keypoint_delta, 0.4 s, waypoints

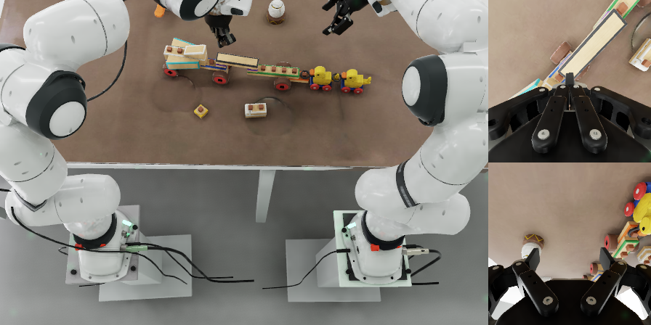R 240 1027 861, -53 85 5, -6 2 -100, 87. L -66 996 757, 2 100 2, 54 1 -84, 0. Camera 1153, 0 93 36, 100 0 0

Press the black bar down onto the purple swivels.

R459500572506506500507502491 L499508499491501500495501493
